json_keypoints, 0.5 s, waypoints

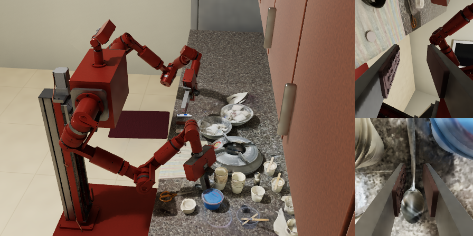R 487 -275 16, 25 -15 -96, -50 -87 1, 18. L 359 68 193, -15 -88 -44, -8 -43 90, 30. Camera 495 -1560 1254, -8 82 -56, 99 10 0
{"right": {"points": [457.6, -256.7, 131.1, 496.7, -258.0, 16.1, 477.8, -291.2, 16.4]}, "left": {"points": [376.1, 174.0, 245.6, 356.6, 57.0, 214.9, 360.8, 78.7, 170.1]}}

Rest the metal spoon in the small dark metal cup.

{"right": {"points": [457.5, -256.2, 131.0, 492.0, -265.2, 16.0, 482.1, -282.6, 16.2]}, "left": {"points": [376.1, 174.0, 245.6, 356.6, 56.9, 214.9, 360.7, 78.6, 170.0]}}
